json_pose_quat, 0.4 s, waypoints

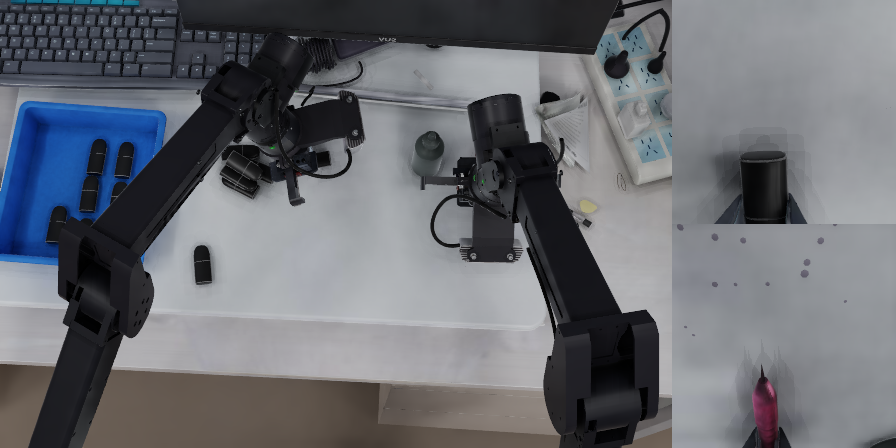R 459 -184 16, 31 4 -95, -8 100 2, 8. L 469 47 23, 9 -33 -94, -97 -24 -1, 20. Camera -1 -39 1110, 33 3 -94, 10 -99 0
{"right": {"position": [0.459, -0.184, 0.016], "rotation": [0.158, -0.039, 0.987, 0.014], "gripper": 0.008}, "left": {"position": [0.469, 0.047, 0.023], "rotation": [0.102, 0.775, -0.607, 0.140], "gripper": 0.020}}

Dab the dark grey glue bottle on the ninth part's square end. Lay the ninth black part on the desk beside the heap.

{"right": {"position": [0.458, -0.186, 0.013], "rotation": [0.157, -0.040, 0.987, 0.005], "gripper": 0.023}, "left": {"position": [0.465, 0.048, 0.019], "rotation": [0.101, 0.775, -0.611, 0.128], "gripper": 0.035}}
